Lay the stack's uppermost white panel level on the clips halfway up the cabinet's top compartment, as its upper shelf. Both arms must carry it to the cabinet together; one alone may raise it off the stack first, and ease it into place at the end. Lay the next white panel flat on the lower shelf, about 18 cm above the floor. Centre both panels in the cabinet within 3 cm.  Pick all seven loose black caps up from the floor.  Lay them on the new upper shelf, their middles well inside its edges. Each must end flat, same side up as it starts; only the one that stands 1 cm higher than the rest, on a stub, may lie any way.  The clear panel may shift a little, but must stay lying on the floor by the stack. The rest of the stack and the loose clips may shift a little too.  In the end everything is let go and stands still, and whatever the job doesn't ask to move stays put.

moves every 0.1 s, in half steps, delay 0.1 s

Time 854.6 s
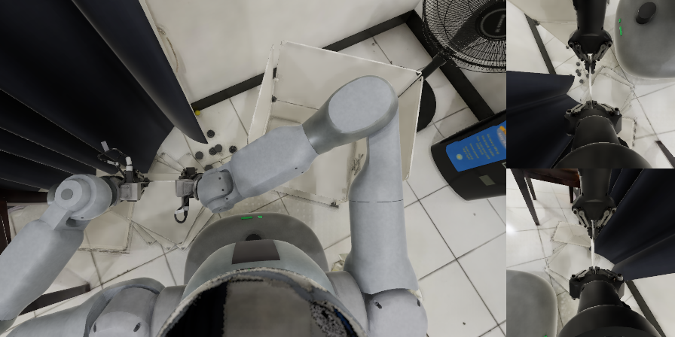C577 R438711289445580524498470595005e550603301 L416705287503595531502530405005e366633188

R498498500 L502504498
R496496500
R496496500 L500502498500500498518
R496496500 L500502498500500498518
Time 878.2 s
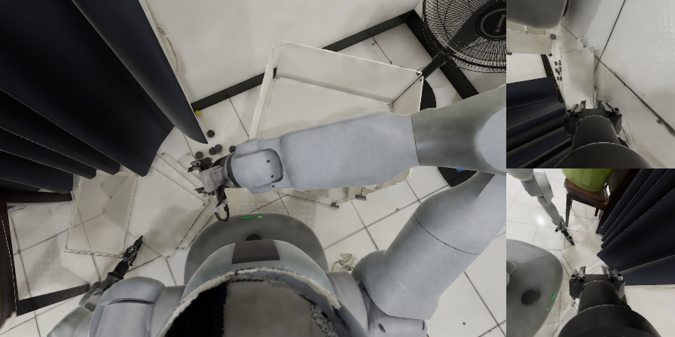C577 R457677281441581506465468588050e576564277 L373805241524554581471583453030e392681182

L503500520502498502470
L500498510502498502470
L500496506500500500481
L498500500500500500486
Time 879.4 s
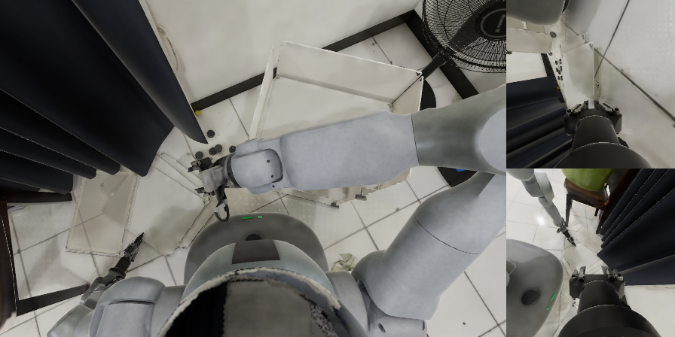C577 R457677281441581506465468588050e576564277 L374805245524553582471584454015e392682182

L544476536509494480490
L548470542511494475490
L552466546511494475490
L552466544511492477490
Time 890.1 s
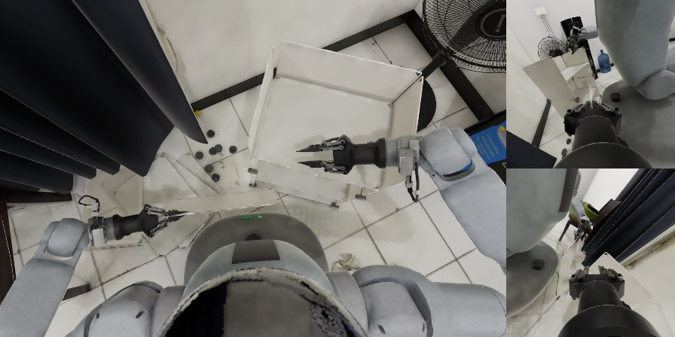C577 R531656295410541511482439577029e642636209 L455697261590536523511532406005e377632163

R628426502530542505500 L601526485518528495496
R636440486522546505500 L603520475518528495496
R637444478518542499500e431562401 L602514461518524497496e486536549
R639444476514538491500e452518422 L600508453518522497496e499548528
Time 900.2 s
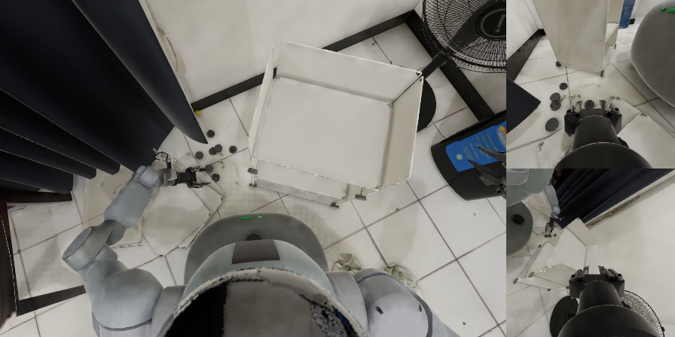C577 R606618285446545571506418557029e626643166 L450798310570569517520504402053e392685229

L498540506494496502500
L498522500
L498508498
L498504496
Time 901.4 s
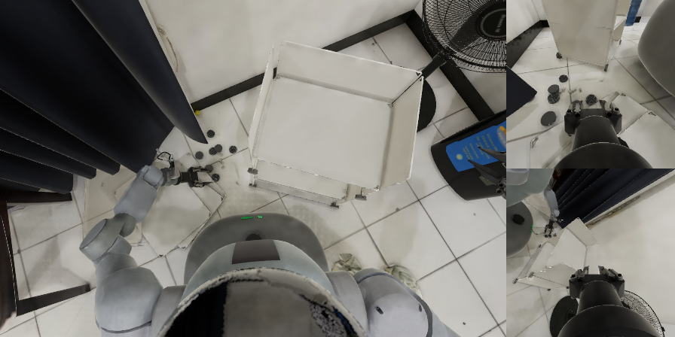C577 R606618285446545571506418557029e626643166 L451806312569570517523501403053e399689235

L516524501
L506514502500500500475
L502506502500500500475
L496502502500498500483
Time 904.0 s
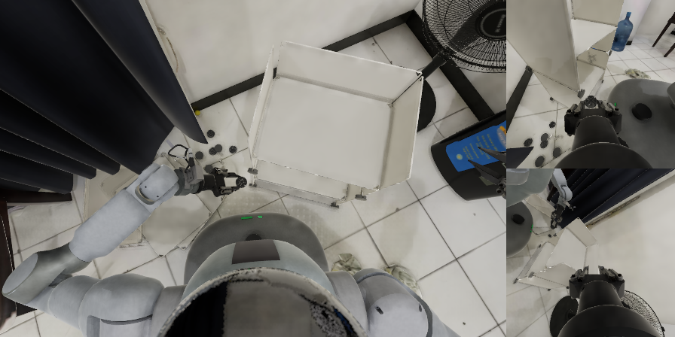C577 R606618285446545571506418557029e626643166 L493718289569571516527495404036e374665217

L580402462505500486490
L591400470503500486490e498446584
L591398484505500488490e509448606
L592404506508500490490
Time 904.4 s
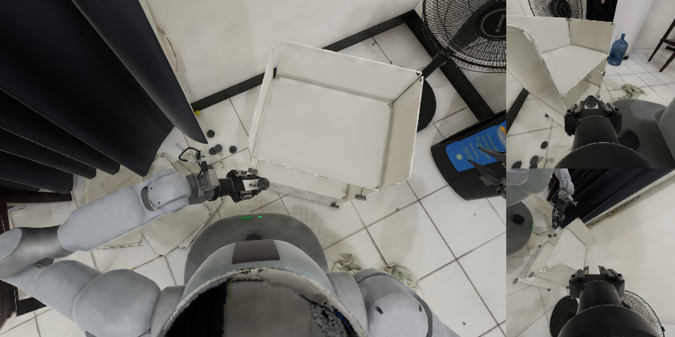C577 R606618285446545571506418557030e626643166 L511696284575563519529494405036e372651235

L595410524506498492490
L593430558504490498490e571454649
L588450584504484504490
L583472602502478508490
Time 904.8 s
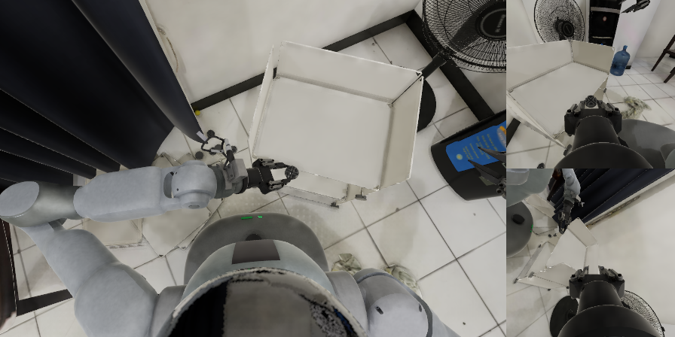C577 R606618285446545571506418557030e626643166 L530679292577559525534495406036e383644262

L581484610500472508490e615476613
L575496619498468510490e623472599
L571506621499466512490
L565516615496468510490
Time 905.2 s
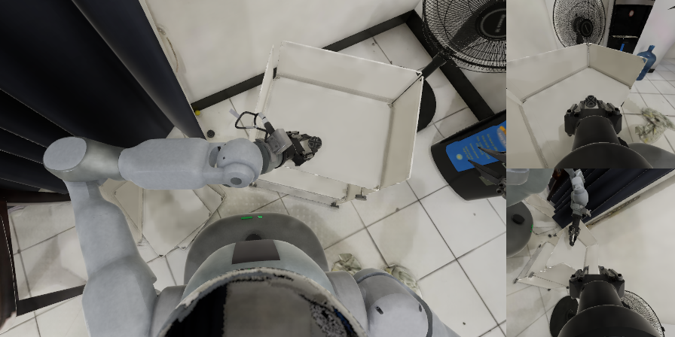C577 R606618285446545571506418557030e626643166 L547677314565564540553498415036e407639285

L561524603494470510490
L542536584496476508490e582464534
L533542563498482504490e559462523
L512542542498488504490
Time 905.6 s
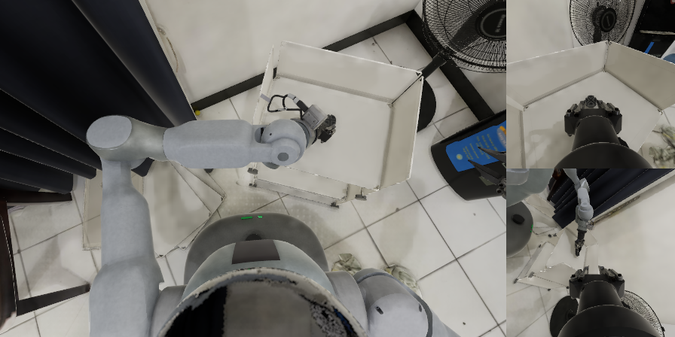C577 R606618285446545571506418557030e626643166 L559682332553569549568500427036e427636294

L507536518
L502520508500498500518e504482504
L502508500500500500518e504478504
L500498502500500502513
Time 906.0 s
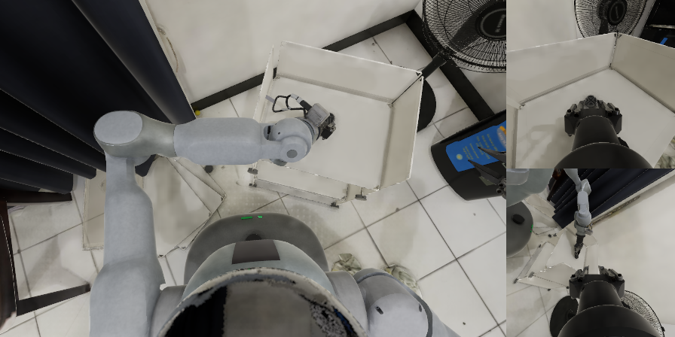C577 R606618285446545571506418557030e626643166 L560688336551570551571500429044e431633295

hold
hold
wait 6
L496480492502502498500
L491460484502504498500
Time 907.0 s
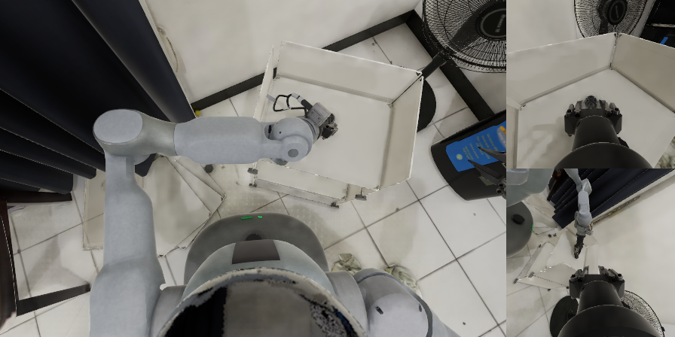C577 R606618285446545571506418557030e626643166 L560688335550570550570500429052e430631295

L468452451502514498500e443446489
L448452420504524496500e411438476
L429470393504530496500
L426486375504536494500
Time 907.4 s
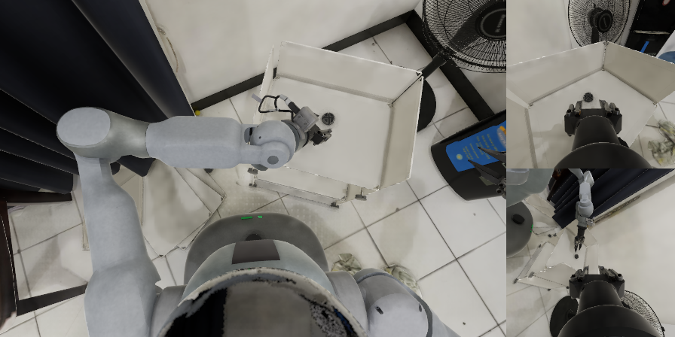C577 R606618285446545571506418557030e626643166 L552678325558568546562500421052e417623291

L422498369504536494500
L418504372502534496500e380480415
L414520374500532496500e386480403
L411530386502530496500
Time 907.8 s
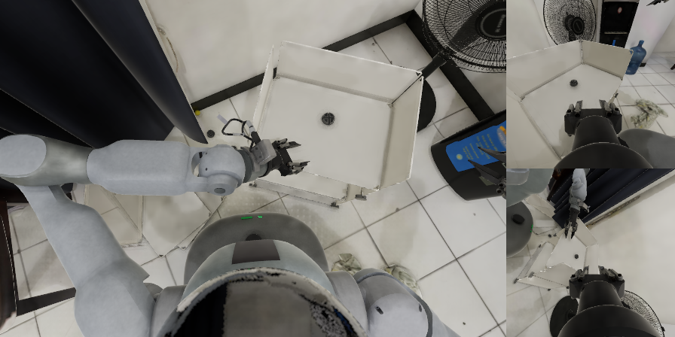C577 R606618285446545571506418557030e626643166 L535677300570564531540500408052e392622276

L410566408498520502500
L411590434496512504500
L414608462494504504500
L415618484494496506500
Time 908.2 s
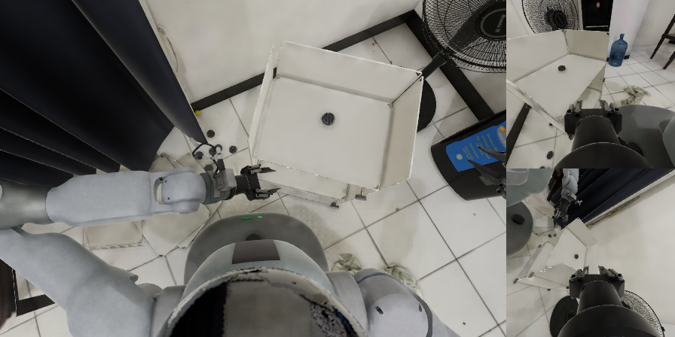C577 R606618285446545571506418557030e626643166 L517691285573564522527502404052e374624254

L418622496496490504500
L416622502496488502500
L418626512494486502500
L419626526496484502500
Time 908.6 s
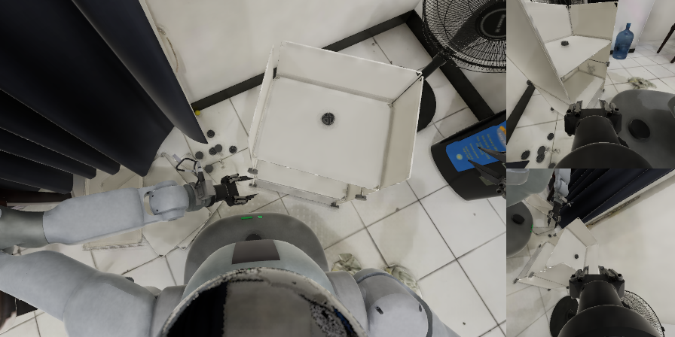C577 R606618285446545571506418557030e626643166 L500715285571566526533501406052e368629241

L426624543498482502500e499542484
L431624559498478504500e506552500
L441616577500476502500
L448612582500478502500
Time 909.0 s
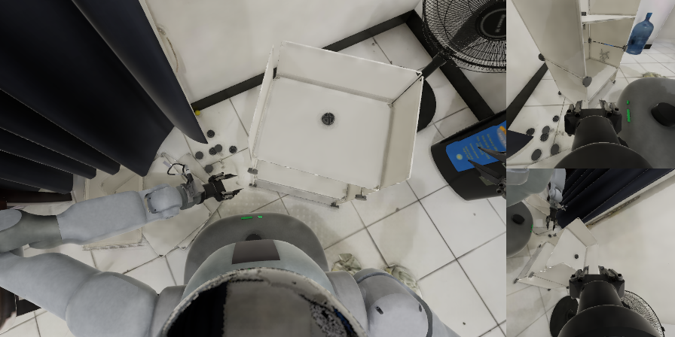C577 R606618285446545571506418557030e626643166 L487740295566566534546500411052e369637240

L450614588498476504500
L452610594498476504500e533568531
L458606596500476504500e537574524
L456606600500474502500
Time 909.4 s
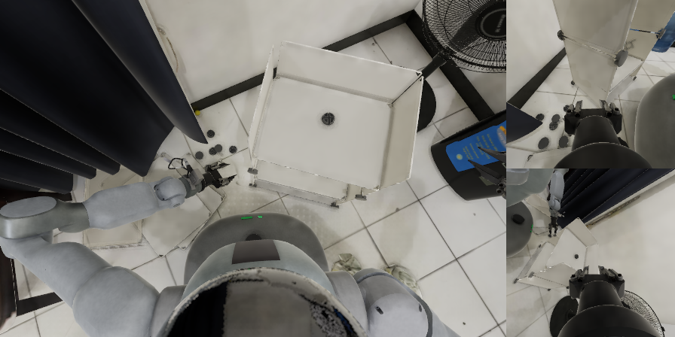C577 R606618285446545571506418557030e626643166 L478762313559568544560500420052e376649248

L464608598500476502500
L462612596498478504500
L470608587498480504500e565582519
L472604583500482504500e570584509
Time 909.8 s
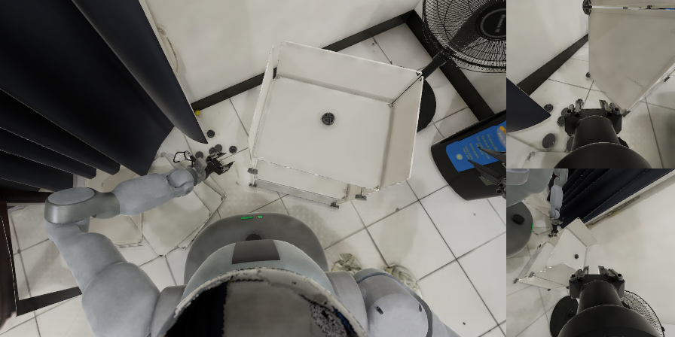C577 R606618285446545571506418557030e626643166 L473784332551569552572499431052e387664255

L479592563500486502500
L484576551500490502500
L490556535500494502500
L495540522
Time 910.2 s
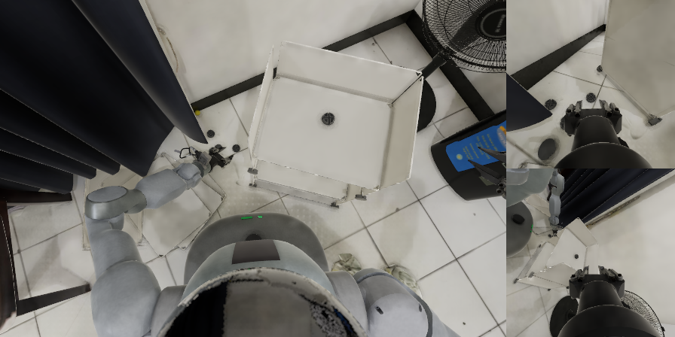C577 R606618285446545571506418557030e626643166 L472801344546569556578500437052e401677258

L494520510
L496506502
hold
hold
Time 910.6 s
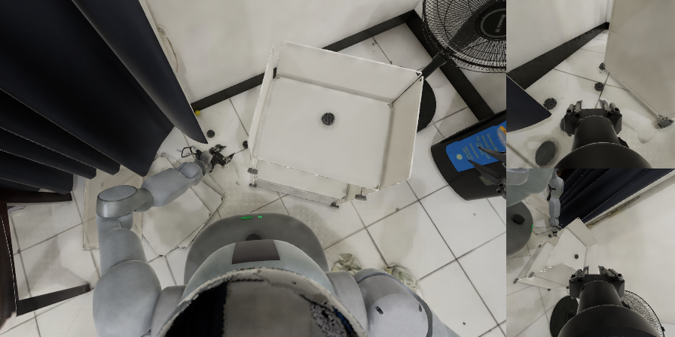C577 R606618285446545571506418557030e626643166 L471804346545569557578500438052e405680259

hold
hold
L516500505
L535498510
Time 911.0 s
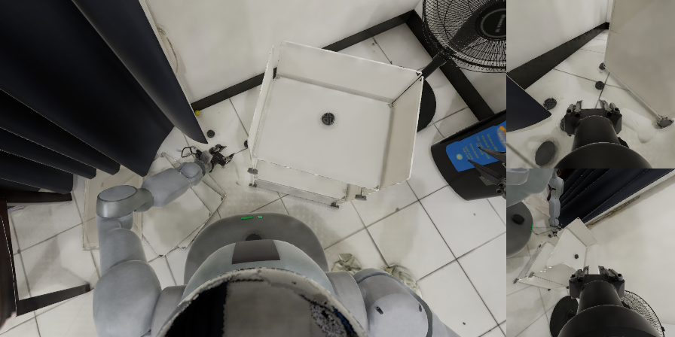C577 R606618285446545571506418557030e626643166 L472804346545569557578500438052e406680259

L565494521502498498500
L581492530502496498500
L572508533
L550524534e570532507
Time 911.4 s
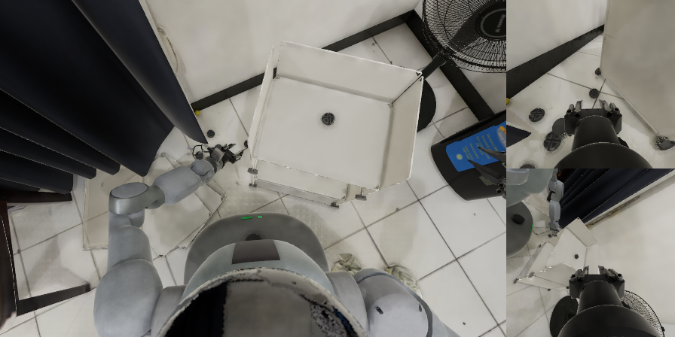C577 R606618285446545571506418557030e626643166 L485804350545568557579500439052e413683261

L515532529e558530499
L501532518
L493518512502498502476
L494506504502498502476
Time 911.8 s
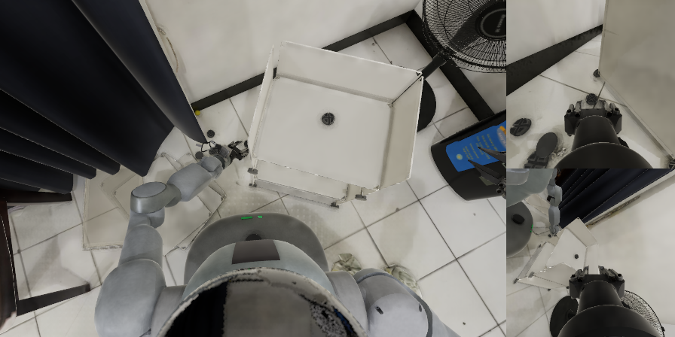C577 R606618285446545571506418557030e626643166 L491809355545568558579500439049e424688263

L496504500500500502484
L500502500500500500495
hold
hold
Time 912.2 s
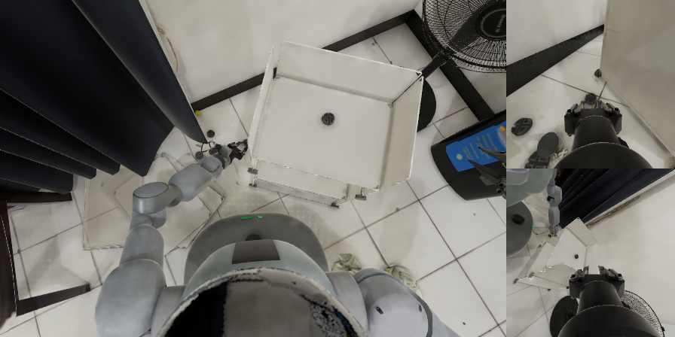C577 R606618285446545571506418557030e626643166 L490809356544568559580500440032e425688262

L500500498500502500506
hold
hold
hold
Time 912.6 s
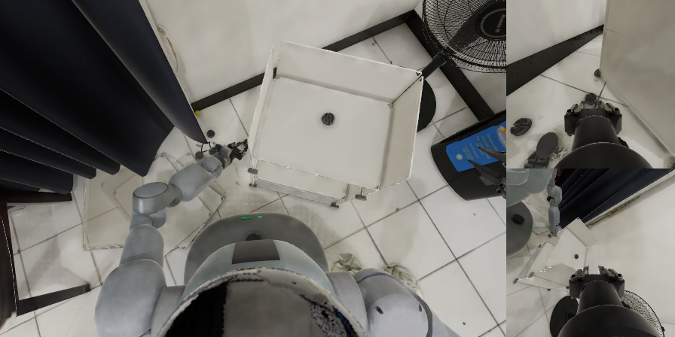C577 R606618285446545571506418557030e626643166 L490809355545568558579500439032e425688262

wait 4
L500502500500500500514
L500502500500500500514
L502500500500500500511
L504500498
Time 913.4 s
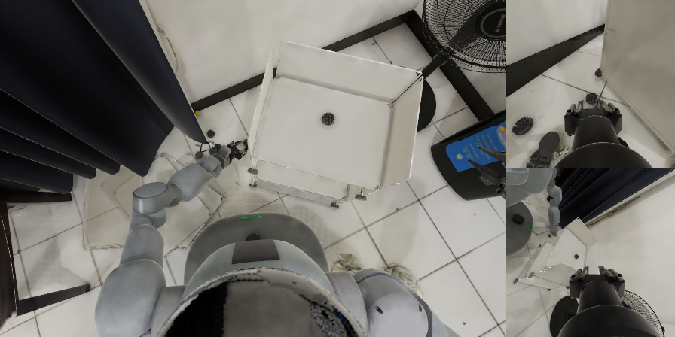C577 R606618285446545571506418557030e626643166 L490809356544568559580501439044e425688262

L504500498
L504500500
L504500498
L510500508
L517498515
L515498515
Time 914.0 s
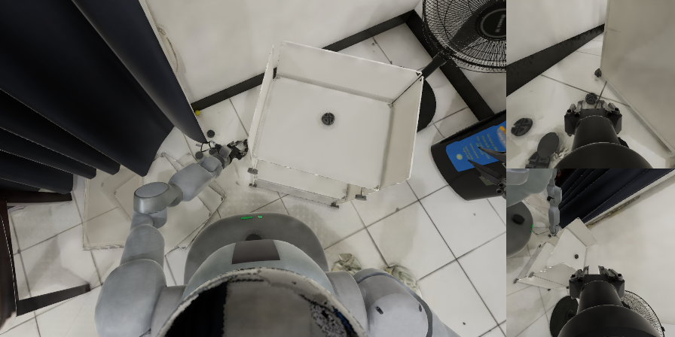C577 R606618285446545571506418557030e626643166 L491810356545568558579500439046e426689263

L507500512
L500502506498498500482
L502498504498498500482
L504496504500498500488
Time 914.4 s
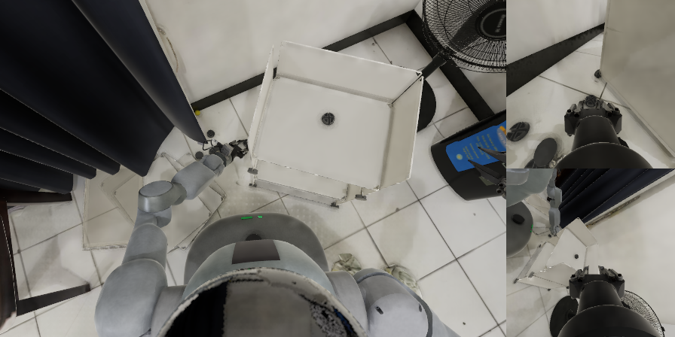C577 R606618285446545571506418557030e626643166 L492810357544568558579500439039e429689263

L504496504500500500491
L502498502500500500491
L502498502500500500491
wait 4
L500478500
L498458496
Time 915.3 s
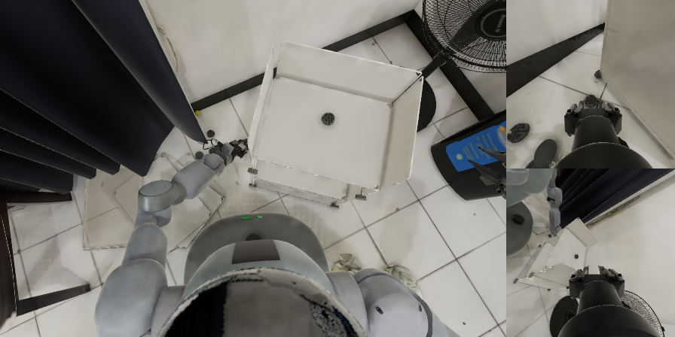C577 R606618285446545571506418557030e626643166 L492809358544569558579501439038e427688264

L487432477
L482414455
L489406422500510496490
L503402398500518496490e385454443
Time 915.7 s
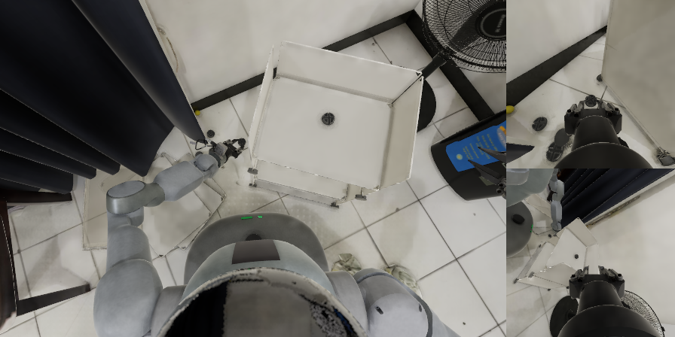C577 R606618285446545571506418557030e626643166 L485795353543569558580502439038e408680261

L509404385500522496490e395454437
L513400391500522494490
L513398393500524496490
L511400391500526498490
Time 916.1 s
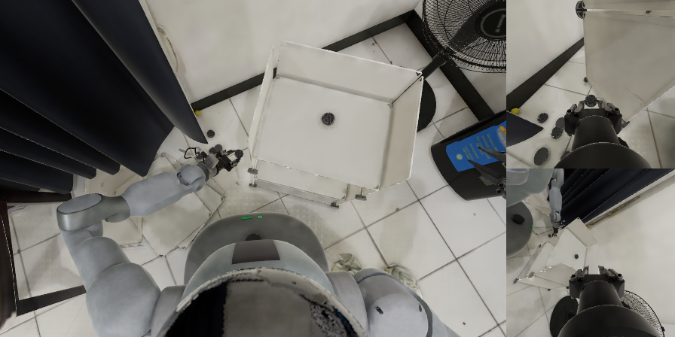C577 R606618285446545571506418557030e626643166 L484777331551569551570501428038e387669250

L513402389500526498490e437444439
L515402391500526496490e443448434
L519398397500524496490
L520394403500522498490
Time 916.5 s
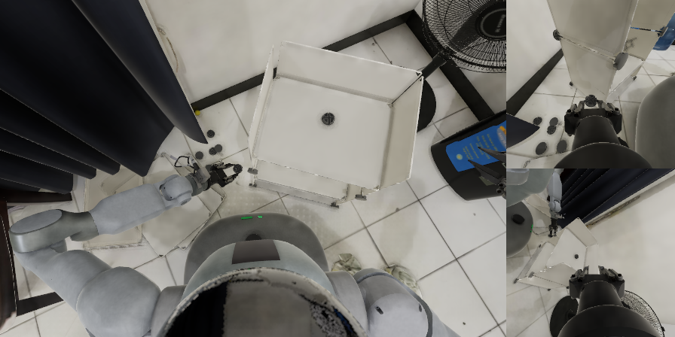C577 R606618285446545571506418557030e626643166 L484757309560569541555501417038e374656238

L530386409500522496490
L534386410498522498490
L549382430498520498490
L562376449500518496490e491484482
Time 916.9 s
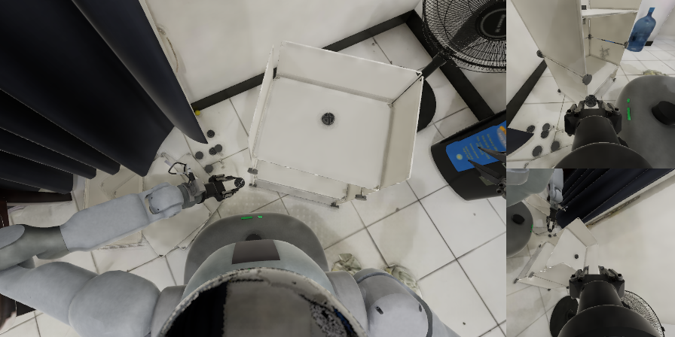C577 R606618285446545571506418557030e626643166 L488736291565570530542499409038e368644230

L571372467502516496490e500502502
L573374477500514496490
L579372482502516496490
L580374488504516498490
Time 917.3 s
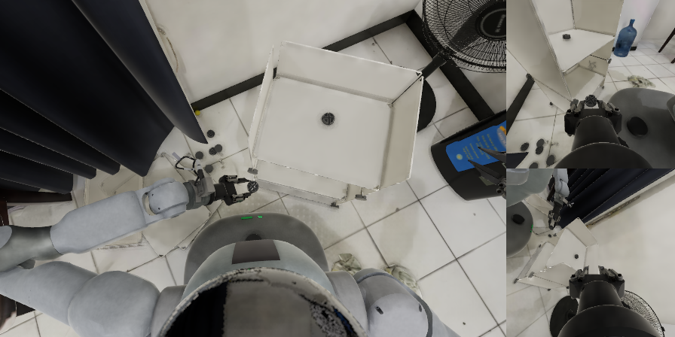C577 R606618285446545571506418557030e626643166 L502711284569569522532498405038e368642234

L582378498504514500490
L584382506506514500490
L591410526506508502490
L600430550
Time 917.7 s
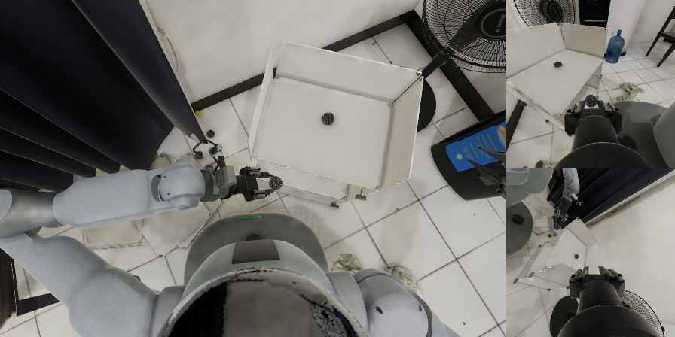C577 R606618285446545571506418557030e626643166 L520687284571568517524499403038e377633256

L603458567502498502490e602448622
L606472583502492502490e609462605
L604490593500488500490
L604498595500488500490
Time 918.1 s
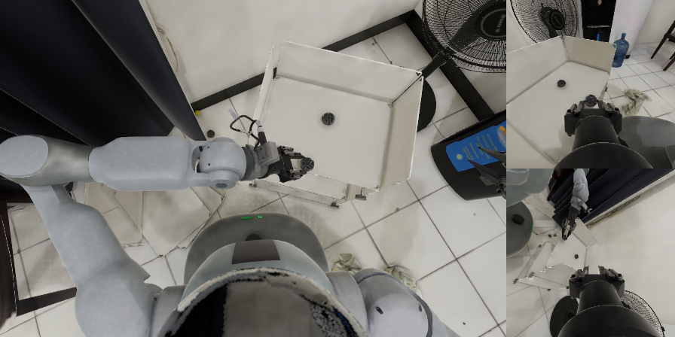C577 R606618285446545571506418557030e626643166 L542678297570568519526500403038e398623280

L596510594500488500490
L590518584500488498490e598482546
L567530569500488500490e578476533
L546540554500492502490
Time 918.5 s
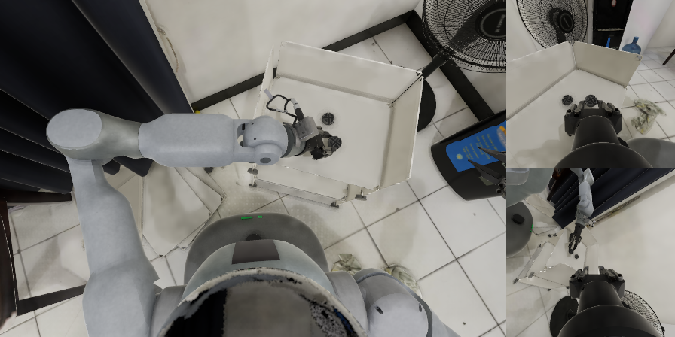C577 R606618285446545571506418557030e626643166 L562680313569568524533500406038e418622292

L526542533
L511538518e522482507
L504522506500498500516e514472503
L500506502502500502516
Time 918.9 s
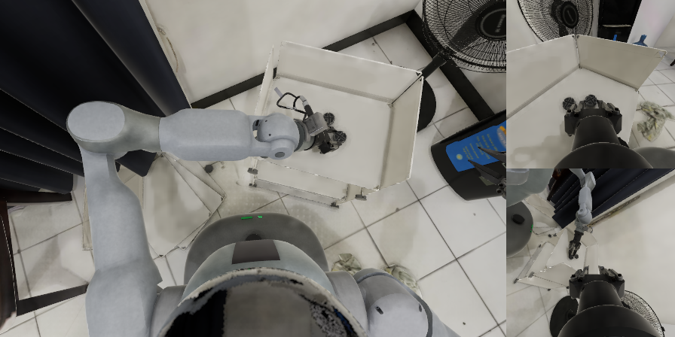C577 R606618285446545571506418557030e626643166 L567687319569568526536500407039e425620295

L500502500500500500512
hold
hold
hold
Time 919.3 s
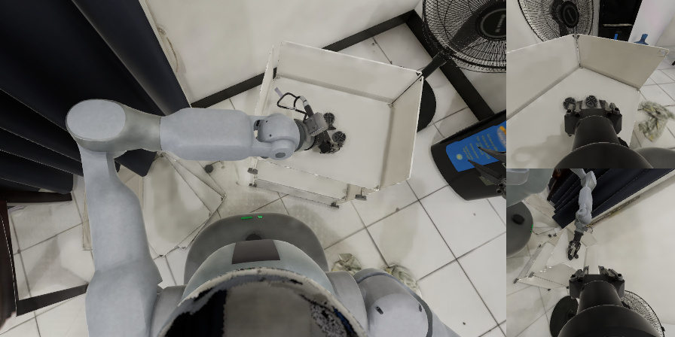C577 R606618285446545571506418557030e626643166 L567688319568568527536500407052e426618295

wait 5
L494482494
L487464489
L460448466500500504500e467436483
L435448443498502506500e449420472
L414464420500504506500
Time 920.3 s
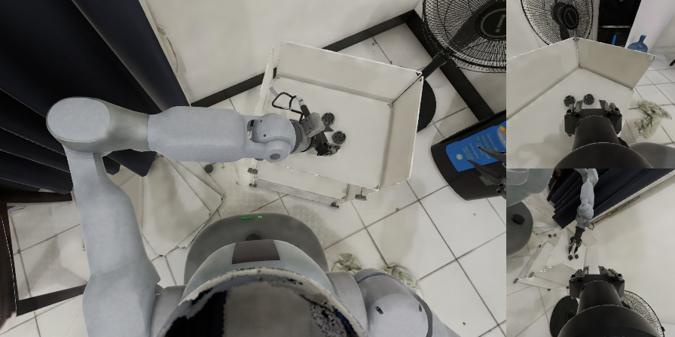C577 R606618285446545571506418557030e626643166 L561681314567569526536499407052e420612292

L400484406498504508500
L393500397496504510500
L394506405498504508500e415460436
L392528413496504508500e417470432
